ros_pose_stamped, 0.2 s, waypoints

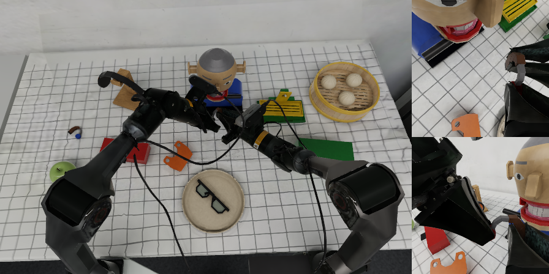R 413 -38 169, 69 71 -13, 69 -70 -18, 12. L 389 -1 179, 27 -45 -85, -69 -71 16, 8. Camera 4 3 857, 44 1 -90, -3 -100 -3
right_pose: {position: {x: 0.4128, y: -0.0380, z: 0.1686}, orientation: {x: -0.714, y: -0.230, z: -0.583, w: 0.312}}
right_gripper: {position: 0.0120}
left_pose: {position: {x: 0.3889, y: -0.0009, z: 0.1790}, orientation: {x: 0.899, y: -0.342, z: 0.214, w: 0.170}}
left_gripper: {position: 0.0082}

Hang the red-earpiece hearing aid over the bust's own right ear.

right_pose: {position: {x: 0.4129, y: -0.0380, z: 0.1693}, orientation: {x: -0.714, y: -0.228, z: -0.584, w: 0.312}}
right_gripper: {position: 0.0069}
left_pose: {position: {x: 0.3893, y: -0.0002, z: 0.1804}, orientation: {x: 0.899, y: -0.342, z: 0.214, w: 0.169}}
left_gripper: {position: 0.0036}
